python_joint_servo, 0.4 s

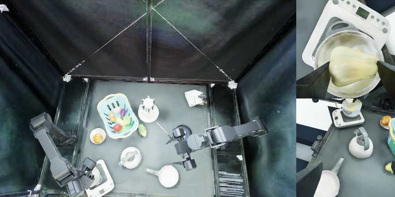R joints -1 70 80 -49 0 -1, -100 -130 308, -23 73 -64, 95 30 1, 86. L joints -42 81 66 -65 -5 -27, -220 299 135, -10 -18 -98, -87 49 0, 54. Camera -205 -24 1218, 38 1 -92, 2 -100 0
right.servo_j([-0.014, 1.227, 1.394, -0.859, -0.007, -0.011])
right.gripper.move(0.086)
left.servo_j([-0.735, 1.413, 1.156, -1.127, -0.089, -0.469])
left.gripper.move(0.054)

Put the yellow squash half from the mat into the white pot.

left.servo_j([-0.740, 1.409, 1.131, -1.104, -0.090, -0.476])
left.gripper.move(0.013)
